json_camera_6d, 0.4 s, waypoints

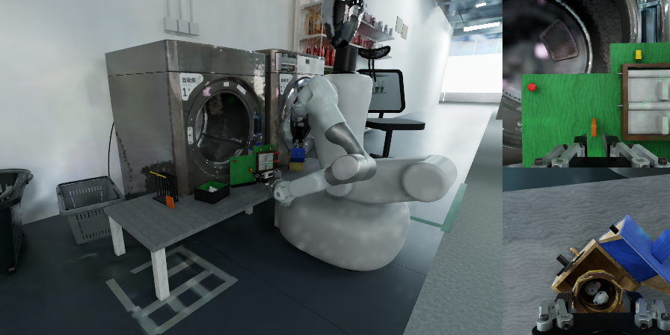R 301 -87 1730, -7 95 29, -74 15 -66, 61. L 21 29 1401, -44 -27 86, 90 -12 42, 20. Camera 758, 1 -96 -29
{"right": {"position": [0.301, -0.087, 1.730], "rotation": [0.668, 0.261, -0.697, -0.741, 0.149, -0.655], "gripper": 0.061}, "left": {"position": [0.021, 0.029, 1.401], "rotation": [0.006, -0.955, -0.296, 0.900, -0.124, 0.419], "gripper": 0.020}}

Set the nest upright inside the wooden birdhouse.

{"right": {"position": [0.300, -0.075, 1.732], "rotation": [0.668, 0.270, -0.693, -0.740, 0.147, -0.656], "gripper": 0.059}, "left": {"position": [0.021, 0.029, 1.401], "rotation": [0.006, -0.955, -0.295, 0.899, -0.124, 0.419], "gripper": 0.020}}
